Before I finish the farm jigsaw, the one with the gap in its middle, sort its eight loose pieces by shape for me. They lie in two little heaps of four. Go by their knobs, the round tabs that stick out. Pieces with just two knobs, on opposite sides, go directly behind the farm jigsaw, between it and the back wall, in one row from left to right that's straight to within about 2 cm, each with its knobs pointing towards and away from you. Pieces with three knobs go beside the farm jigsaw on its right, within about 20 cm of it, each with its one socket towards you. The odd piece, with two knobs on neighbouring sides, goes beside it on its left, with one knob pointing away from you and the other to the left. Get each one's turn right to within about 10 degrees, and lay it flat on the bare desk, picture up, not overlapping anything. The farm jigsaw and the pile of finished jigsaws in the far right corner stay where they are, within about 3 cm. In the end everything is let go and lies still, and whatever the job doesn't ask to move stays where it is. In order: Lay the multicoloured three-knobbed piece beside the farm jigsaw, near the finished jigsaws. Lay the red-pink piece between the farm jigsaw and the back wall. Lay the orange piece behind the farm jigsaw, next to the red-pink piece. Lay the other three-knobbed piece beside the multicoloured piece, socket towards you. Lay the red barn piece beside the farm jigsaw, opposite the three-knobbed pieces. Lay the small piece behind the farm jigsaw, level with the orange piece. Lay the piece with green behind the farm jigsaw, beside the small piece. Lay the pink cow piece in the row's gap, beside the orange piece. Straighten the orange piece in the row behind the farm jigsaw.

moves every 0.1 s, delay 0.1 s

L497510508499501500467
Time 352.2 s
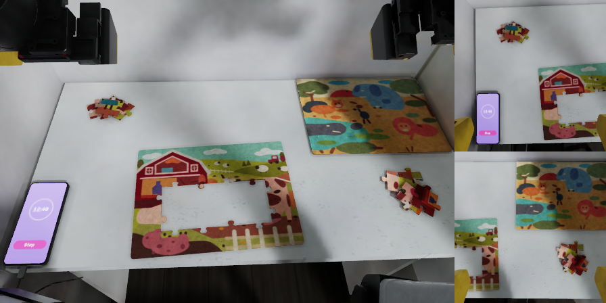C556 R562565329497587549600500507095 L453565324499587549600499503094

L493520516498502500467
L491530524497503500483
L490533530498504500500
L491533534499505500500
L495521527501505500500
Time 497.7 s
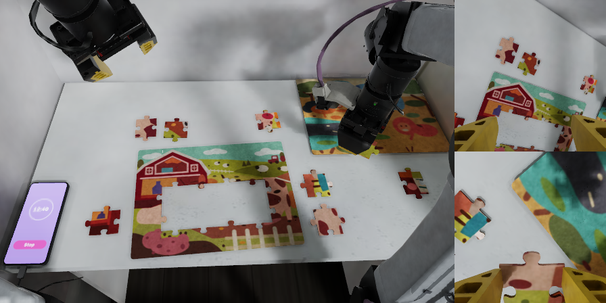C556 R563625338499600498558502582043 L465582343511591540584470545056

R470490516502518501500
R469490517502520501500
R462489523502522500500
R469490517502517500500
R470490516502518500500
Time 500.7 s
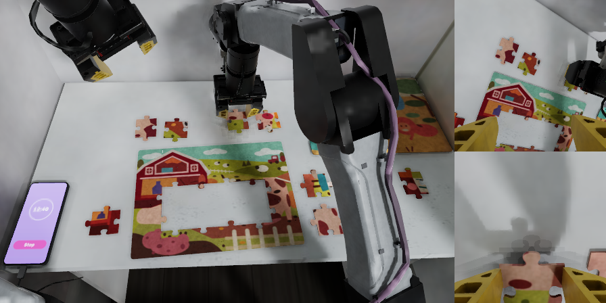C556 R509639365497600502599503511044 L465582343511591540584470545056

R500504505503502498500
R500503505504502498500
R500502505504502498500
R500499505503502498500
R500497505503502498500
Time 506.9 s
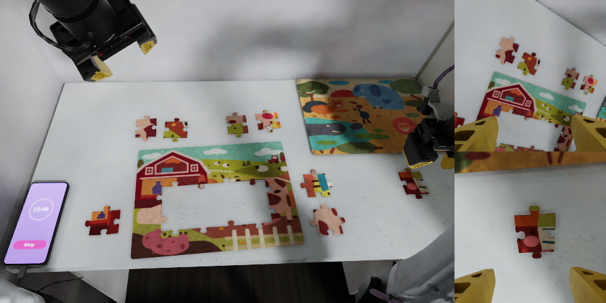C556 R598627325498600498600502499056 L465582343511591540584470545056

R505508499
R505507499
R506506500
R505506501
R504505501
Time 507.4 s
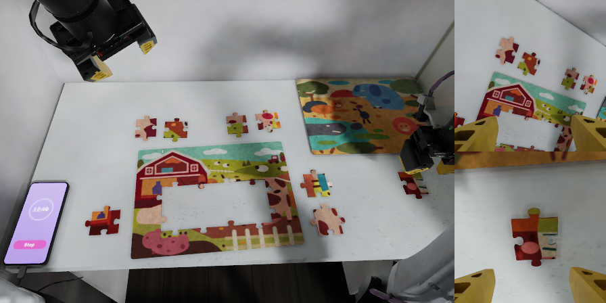C556 R598631324498600498600502500056 L465582343511591540584470545056

R504502501
R503499500
R503497500
R503497499
R503497499
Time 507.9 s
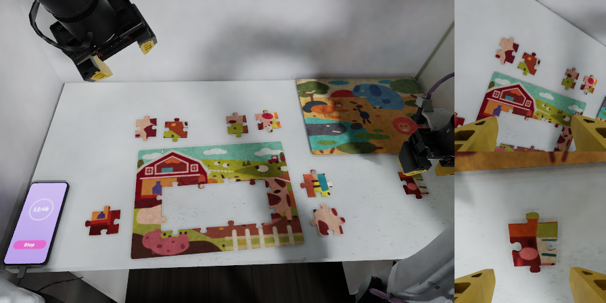C556 R598633325499600498600501500056 L465582343511591540584470545056

R503497499
R503497499
R503497499
R503497499
R502497499
R501497499
R501497500
R501497500
R500503500
R500510500501499500500
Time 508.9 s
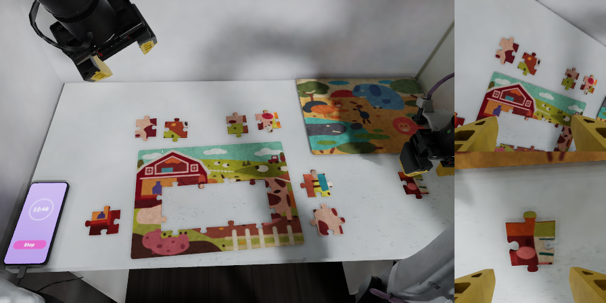C556 R599633325499600498600501501056 L465582343511591540584470545056

R499516500
R500517501501498500500
R500514502
R501511503
R501509504
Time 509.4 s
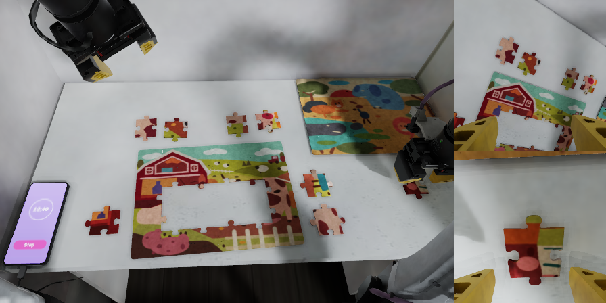C556 R598638324499600498600501502056 L465582343511591540584470545056

R501509503
R500509502
R500509502
R500507502
R500506502
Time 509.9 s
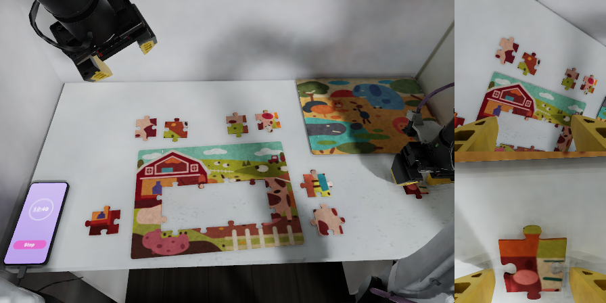C556 R599641324500600498600501503056 L465582343511591540584470545056

R500504501
R499503501
R499503500
R499503500
R499503500
R499503500
R499503500
R499503500
R499503499
R498503499
R498503499
R498503499
R498503499
R499503499
R499503499
R498502499499500500495
R498501499499500500495
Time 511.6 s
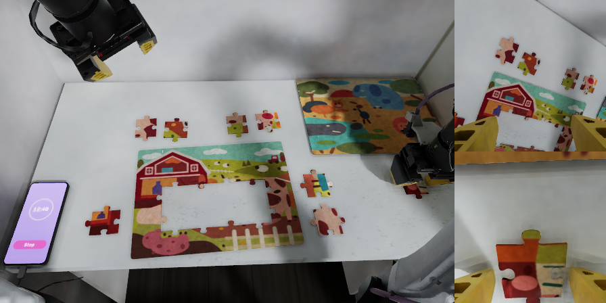C556 R599642324500600499600501503055 L465582343511591540584470545056

R499501499499500500491
R499501499499500500491
R499501500500500500491
R499501500500500500491
R499501500499500500491
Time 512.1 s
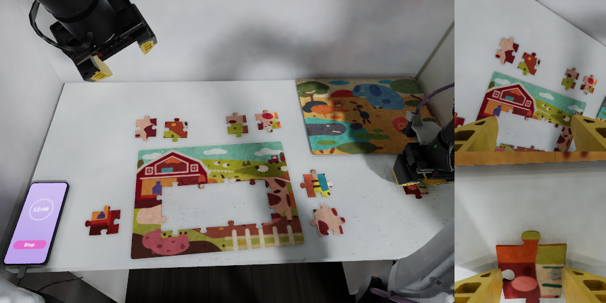C556 R599642324499600499600501503044 L465582343511591540584470545056

R499501499499500500495
R499488500499500500495
R499475500499500500495
R495454501499500500506
R492434504
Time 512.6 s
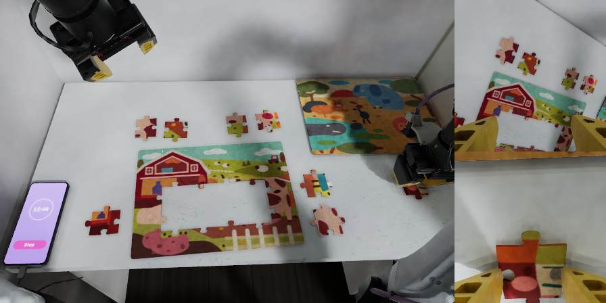C556 R598641324498600498600502503044 L465582343511591540584470545056

R480436509
R466448510
R455466506
R454479505498503501500
R457481509500504500500
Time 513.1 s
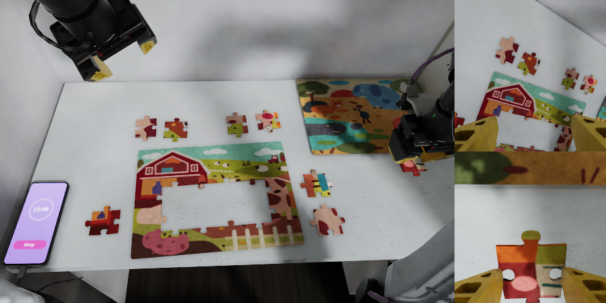C556 R589627328499600498600501507044 L465582343511591540584470545056

R458482512502505499500
R470483509502505499500
R470484509502505499500
R467484511502505499500
R461484514503505499500
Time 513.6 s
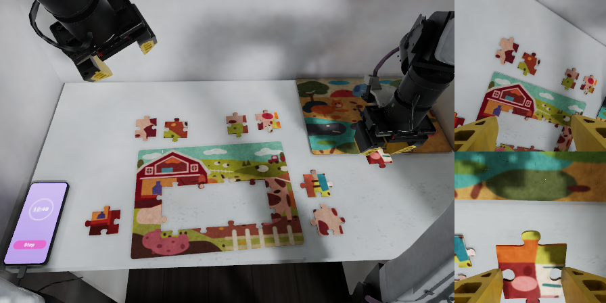C556 R573626332499600496600501507044 L465582343511591540584470545056

R469484512503504499500
R470486512503505499500
R468487513502505500500
R461488516502505500500
R469489513501504500500
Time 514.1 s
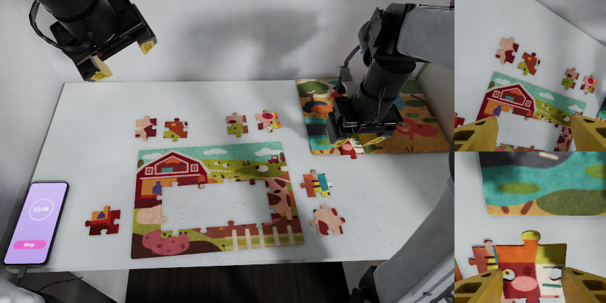C556 R560624337500600499600500508044 L465582343511591540584470545056

R469491512500505500500
R467491512500505500500
R460490515501504500500
R467490511501503500500
R468490510501504500500
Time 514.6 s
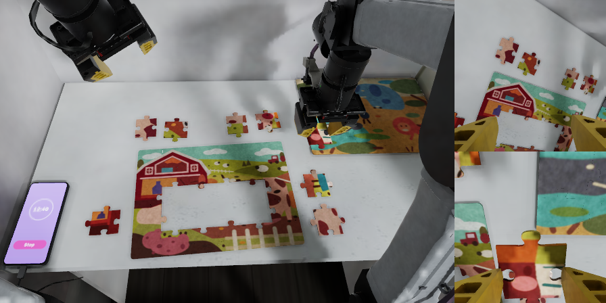C556 R544624343500600499600500509044 L465582343511591540584470545056

R467491511500505500500
R460491514500504500500
R468491510500503500500
R468491509500503500500
R466490509500504500500
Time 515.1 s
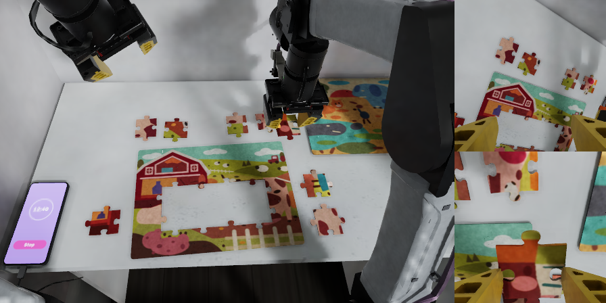C556 R532624347500600499600500509044 L465582343511591540584470545056

R460490513500504500500
R467491509500503500500
R467491507500503500500
R467491507499504499500
R460491511500504500500
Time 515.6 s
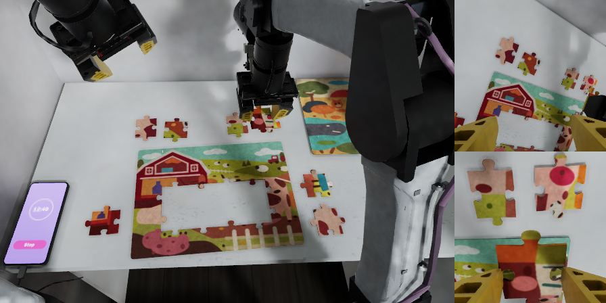C556 R520624352500600500600500509044 L465582343511591540584470545056

R469492507500503500500
R468493504499503499500
R468493505498503499500
R460493511499503499500
R470494505499503499500
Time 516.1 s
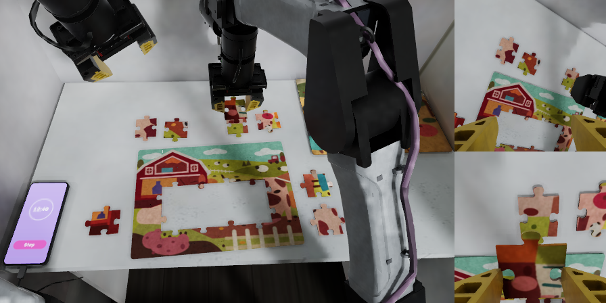C556 R506624358499600501600501508044 L465582343511591540584470545056

R474504500498503499500
R479513498498503498500
R477518503498503499500
R482514503
R488512501
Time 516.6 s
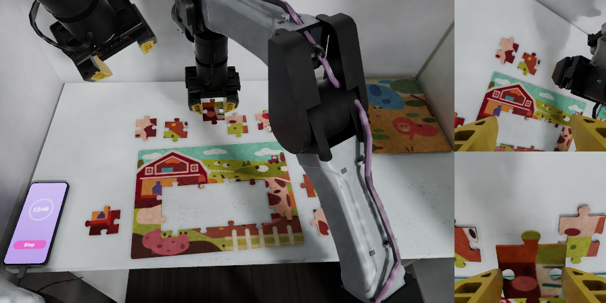C556 R495631360500600499600500508044 L465582343511591540584470545056

R492508499
R494509501
R495511500
R495506501
R494505501
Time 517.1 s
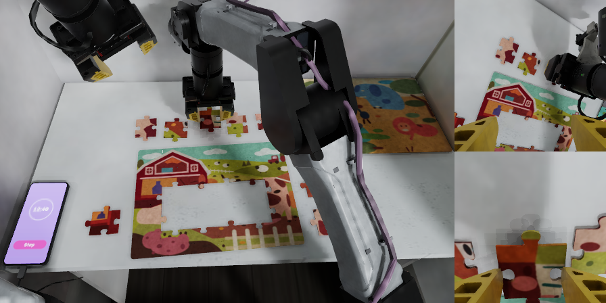C556 R494637360501600498600499508044 L465582343511591540584470545056

R494504501
R495507500
R496506499
R496506499
R496506499
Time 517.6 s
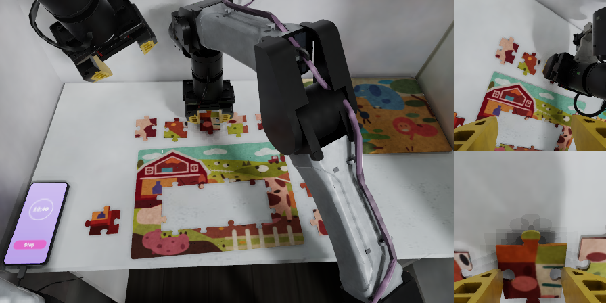C556 R494639361500600499600500508044 L465582343511591540584470545056

R496505498
R496504499
R496502499
R496501499
R496500498
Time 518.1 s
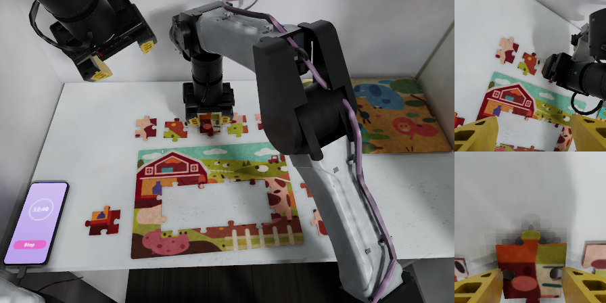C556 R494641361500600499600500508044 L465582343511591540584470545056

R496500498
R496500498
R497500498
R497500498
R496499498
R496499498
R497499498
R496499498
R496499498
R496499498
R497499498500501500514
R496499498500501500513
R496499498500501500509
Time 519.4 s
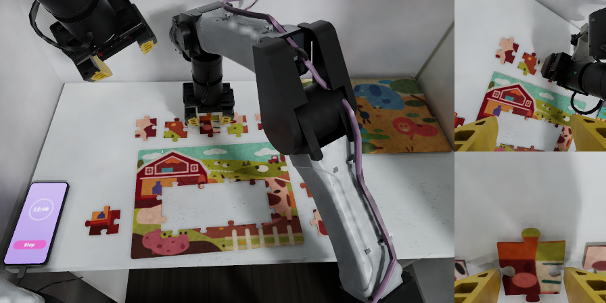C556 R494641361500600499600500508052 L465582343511591540584470545056

R496498498
R496498498
R496498498
R497484498
R497470498
R503448494502501500500
R509431492503501500500
R526426481504500500500
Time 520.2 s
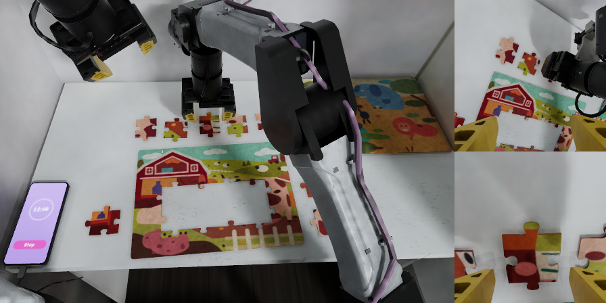C556 R494637360500600499600500508056 L465582343511591540584470545056

R521435485505500501500
R531435482507499502500
R535449484507499501500
R540460480506499500500
R538461484508498500500
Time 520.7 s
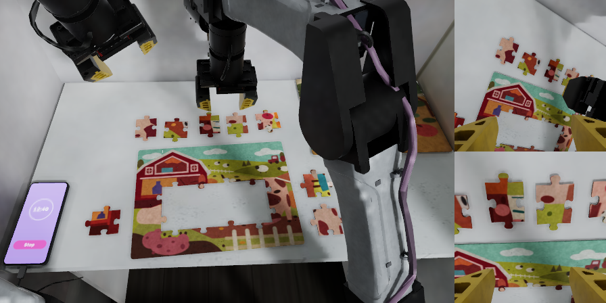C556 R504619352499600501600500508056 L465582343511591540584470545056

R524466492508498501500
R523466493509498501500
R526466491509498501500
R534465485508498500500
R527466490508498501500
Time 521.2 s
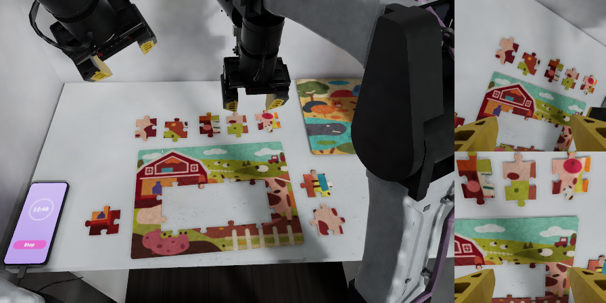C556 R517611345499600505600500508056 L465582343511591540584470545056

R527466490508498501500
R528468487507497500500
R534468482507497500500
R527470486506498500500
R527469484506498500500
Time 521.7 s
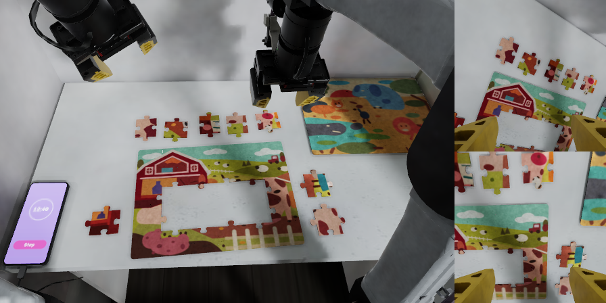C556 R529602341498599511600501509056 L465582343511591540584470545056

R528470483506497500500
R533470479505497500500
R527472481505498500500
R522473483504497500500
R518478484503497500500
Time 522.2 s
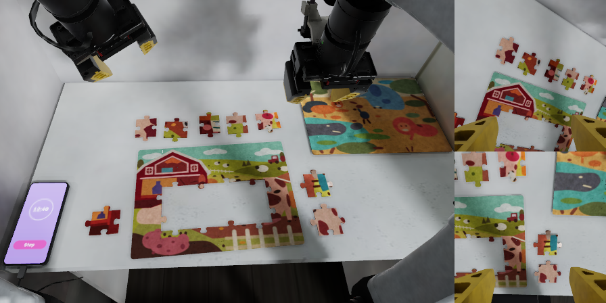C556 R540594336498599516599500510056 L465582343511591540584470545056

R518480484503497500500
R516481485503498500500
R512481486503497501500
R506485489502498501500
R502491492
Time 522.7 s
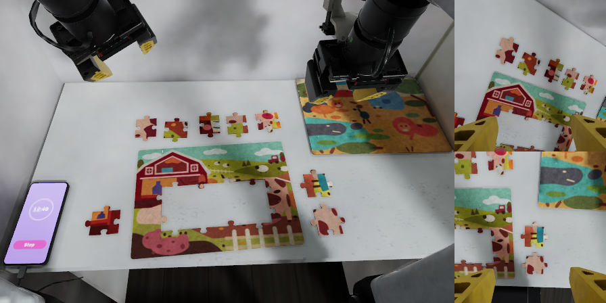C556 R546591333499598517599499511056 L465582343511591540584470545056

R499495493502498501500
R498498494503499501500
R498498496504499502500
R498496499505500502500
R497493501506499502500
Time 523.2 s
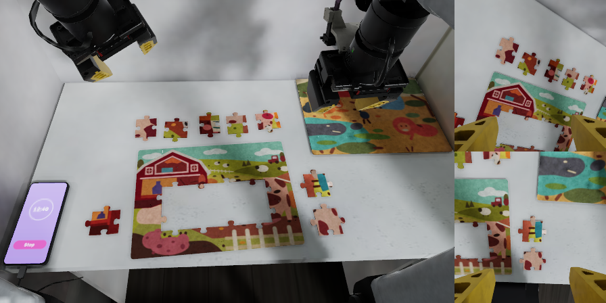C556 R547594331499599514599499512056 L465582343511591540584470545056

R497491501506500502500
R497489501506500502500
R498487501505500502500
R498487500505500502500
R498488500505500502500
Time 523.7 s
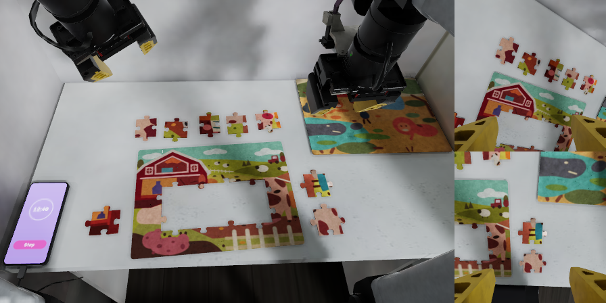C556 R546595331499599515599499512056 L465582343511591540584470545056

R498487500505500502500
R498488500505500502500
R498488500505500502500
R498488500505500502500
R498488500505500502500
R498488499504500502500
R498489499504500502500
R498492500
R499494501
R499495501
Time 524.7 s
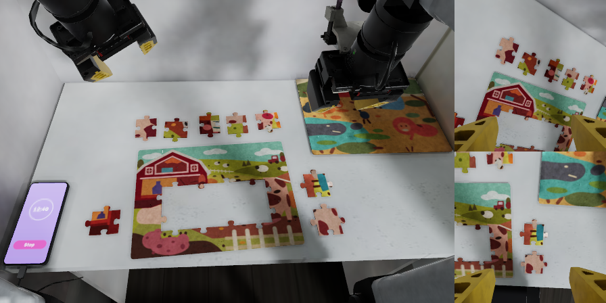C556 R546593331498598518599500512056 L465582343511591540584470545056

R499495501
R499495501
R499495501
R499495501
R499495501
R499495501
R500495501
R500496501
R500496501
R500496501 L503511504497503501506
R500496501 L506522508493507501506
R500496501 L509535513490512503500
R500496501 L512542517488515504500
R500497501 L511533514490514503500
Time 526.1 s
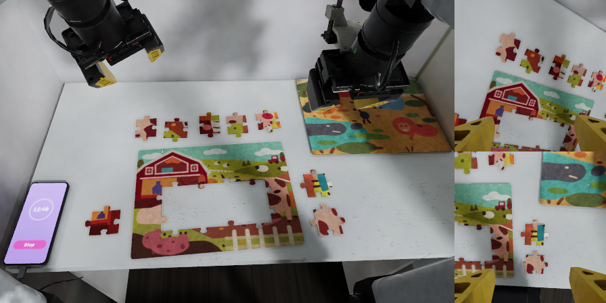C556 R546593331497598519599500512056 L466589345511594532587476542061

L512529515492515503500
L513529514492517503500
L511526511492515503500
L511533510490516504500
L512535509489517505500
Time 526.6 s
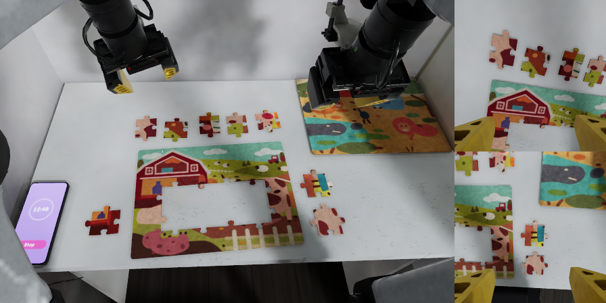C556 R546592331497598519599500512056 L469602352510598520594484531061

L512528508491515504500
L511533507490516506500
L510534505489517507500
L508529505491515506500
L505531502492513506500
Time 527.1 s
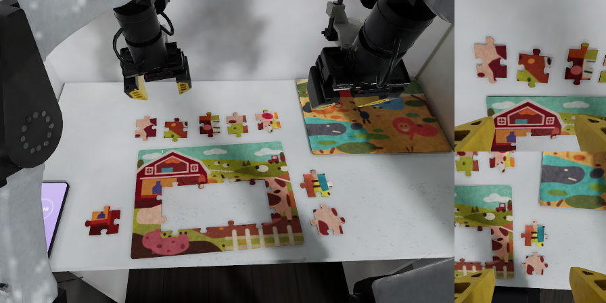C556 R546592331497598519599500512056 L474615357507599508599492515061

L502527499493511506500
L502524500494510506500
L502522501495509505500
L502520499496506504500
L501518498497504503500
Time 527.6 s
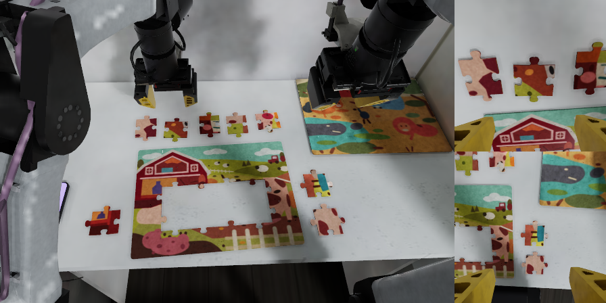C556 R546592331497598519599500512056 L475624358502600502600498504061

L500516498498503502500
L500518496497502502500
L500518495496502502500
L500518495496502502500
L500519495496502502500
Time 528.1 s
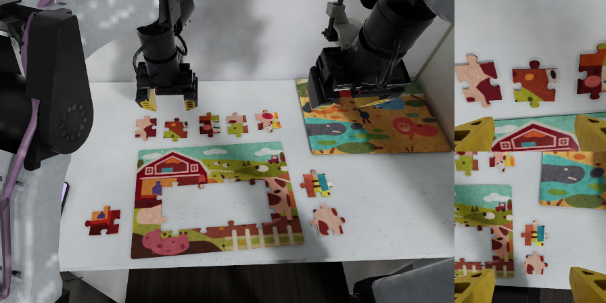C556 R546592331497598519599500512056 L475626359502600502600498502061

L500519494496502502500
L499517493496502502500
L500514494496501502500
L500512494496501502500
L500511494496501502500
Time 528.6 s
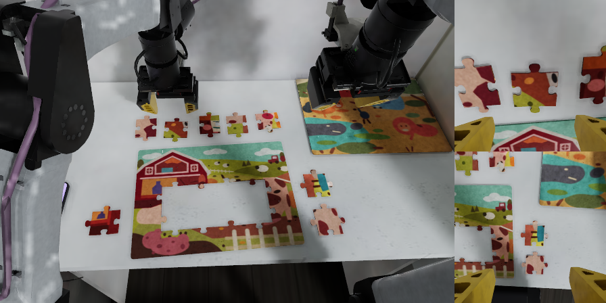C556 R546592331497598519599500512056 L475628359502600502600498502061

L500511494496501502500
L500511494496501502500
L500511494496501502500
L500510495497501502500
L499506496
L499502498
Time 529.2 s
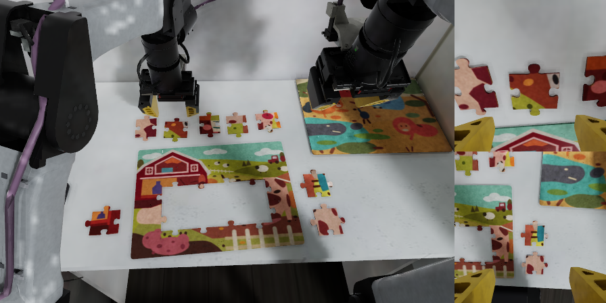C556 R546592331497598519599500512056 L476631358501600500600499502061

hold
hold
L499508498
L500514498
L501519498
L502518500
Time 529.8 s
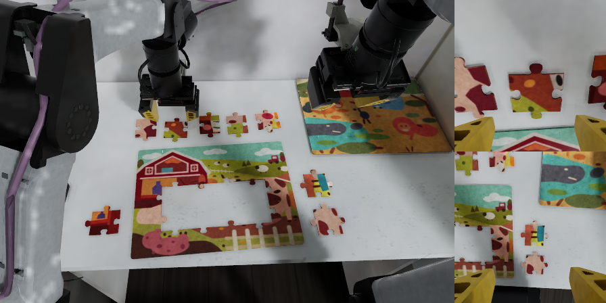C556 R546592331497598519599500512056 L475634357500600499600500501061

L502515501
L501513502
L501511502
L501510502
L500511501
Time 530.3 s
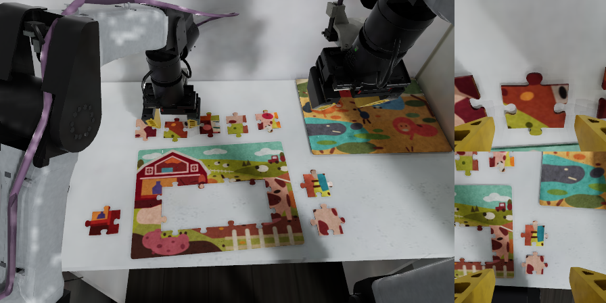C556 R546592331497598519599500512056 L476639357500600500600500501061

L500511500
L500509500
L500507500
L500505500
L500504499
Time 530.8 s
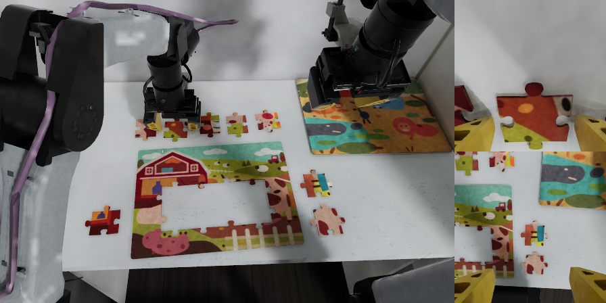C556 R546592331497598519599500512056 L476642357500600500600500501061

L500503499
L500503499
L500503498
L499503498
L499503498
L499503498
L499503498
L499503498
L499503498
L499503498
L499503498
L499503498
L499503498
L499502498499499500495
L499500498499499500495
L499500498499499500491
L499500499499499500491
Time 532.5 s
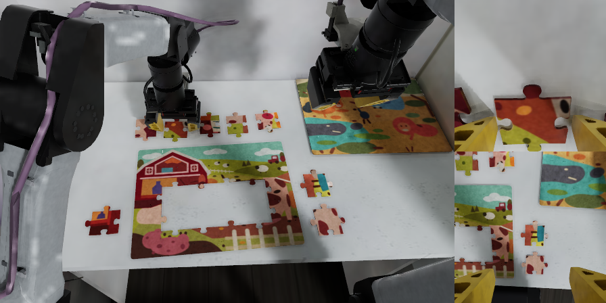C556 R546592331497598519599500512056 L476642358500600500600500501056

L499500499499499500491
L499500499499499500491
L499500499499499500495
L499500499499499500495
L499500498499499500495
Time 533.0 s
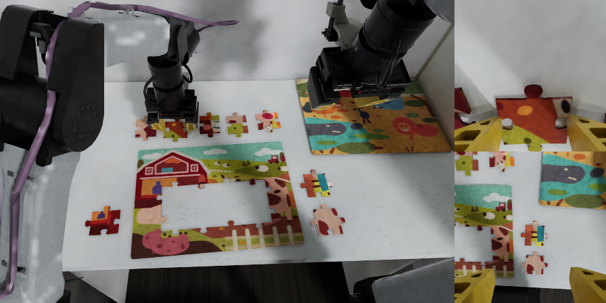C556 R546592331497598519599500512056 L476642358500600500600500501049

L499500498499500500506
L500500498
L500500498
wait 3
L500491499
L500482500499499500500
L503472504500497500500
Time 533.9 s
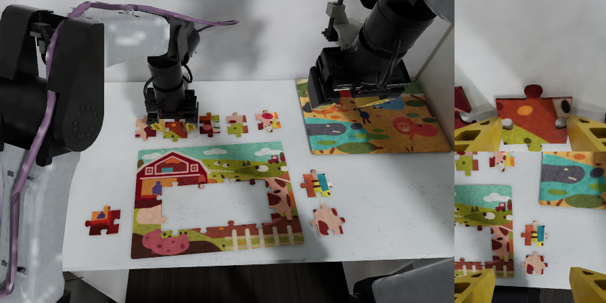C556 R546592331497598519599500512056 L476642357500600498600500501049

L506464512502495499500
L506473513503495499500
L505487510502495500500
L503503502500496500500
L502509501
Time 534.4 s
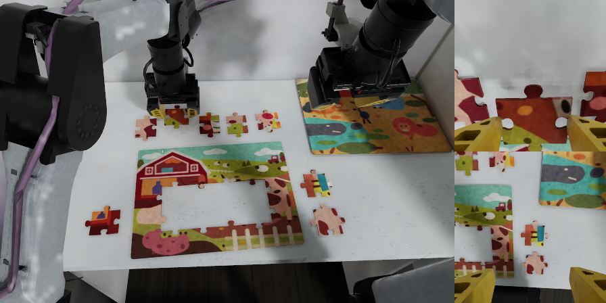C556 R546592331497598519599500512056 L477635360500600499600500506049

L503507503
L503503504
L504504506503500499500
L504505506503500499500
L503505505503500499500
